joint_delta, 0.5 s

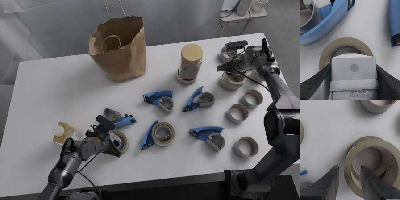R joints 8 110 -87 1 54 -7, 449 -350 132, 34 -1 -94, -2 -100 0, 27. L joints -19 64 -35 -14 43 27, 209 186 110, 30 -27 -92, -63 -78 2, 44. Camera 15 14 871, 42 1 -91, -11 -99 -6

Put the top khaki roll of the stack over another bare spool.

R500500500500500500501 L505467428522587471493
